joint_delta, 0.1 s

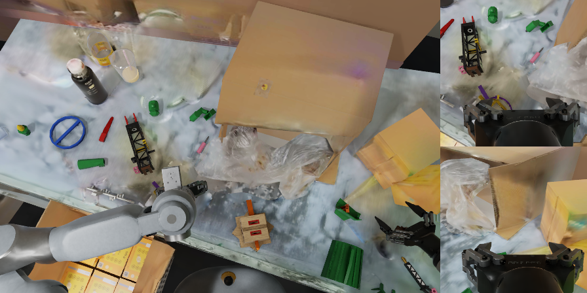R joints -108 65 85 113 15 -27 -66, 302 -454 174, 75 32 -57, 38 -93 -3, 102. L joints 10 -38 47 -129 -132 6 -87, 401 136 156, 43 2 -90, 11 -99 3, 97. Camera 151 36 1158, 34 -1 -94, -4 -100 0

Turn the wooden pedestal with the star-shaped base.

L403450602513444426503499
